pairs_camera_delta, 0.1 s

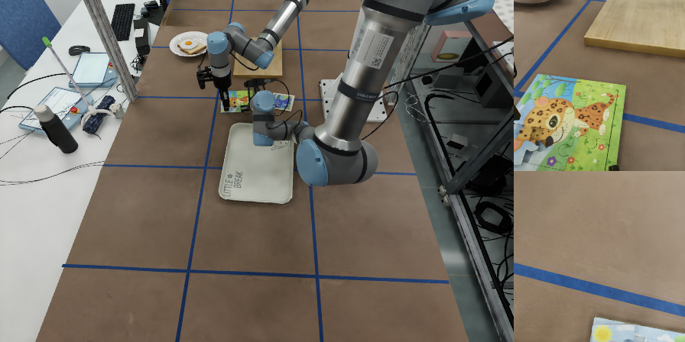R -139 -292 1393, 1 58 81, -22 -79 57, 53. L -17 -278 1388, -15 -12 98, 98 -18 12, 0. Camera 984, -1 -59 -81

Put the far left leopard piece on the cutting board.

R: position x=+0 y=+1 z=+3 rotation rx=+0.1 ry=+0.1 rz=+0.0 grip=+1 | L: position x=+0 y=+3 z=+4 rotation rx=+0.0 ry=+0.0 rz=-0.1
